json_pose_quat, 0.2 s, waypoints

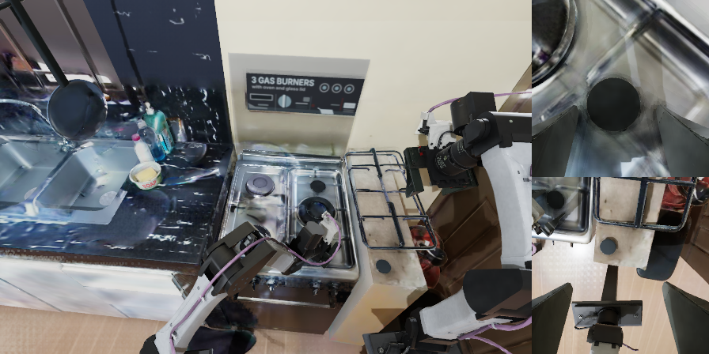R 273 -354 306, 43 0 -90, -1 -100 -1, 87. L 334 -162 -57, 49 -69 -53, -82 -58 -1, 74. Camera -114 51 821, 67 -3 -74, -8 -100 -3
{"right": {"position": [0.273, -0.354, 0.306], "rotation": [0.002, -0.975, 0.007, -0.220], "gripper": 0.087}, "left": {"position": [0.334, -0.162, -0.057], "rotation": [0.218, 0.776, -0.404, 0.432], "gripper": 0.074}}

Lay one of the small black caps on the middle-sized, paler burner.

{"right": {"position": [0.274, -0.353, 0.306], "rotation": [0.002, -0.975, 0.007, -0.221]}, "left": {"position": [0.340, -0.165, -0.058], "rotation": [0.214, 0.776, -0.398, 0.439]}}
